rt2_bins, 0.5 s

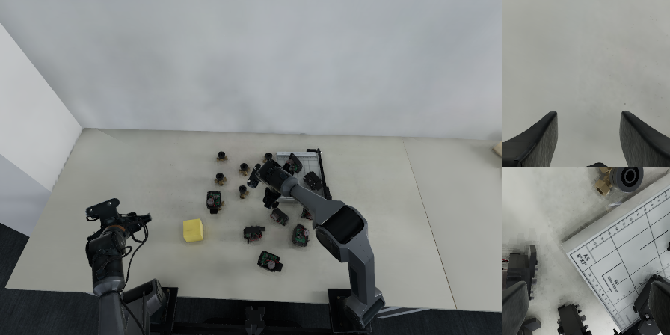R 369 -86 75, 25 -23 -94, 84 -44 33, 90. L 197 386 171, 58 28 -77, 44 -90 0, 45. Camera -94 -2 937, 54 2 -84, 4 -100 0

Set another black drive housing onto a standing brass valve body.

0 131 118 130 110 130 154 26 128 128 128 128 128 128 138
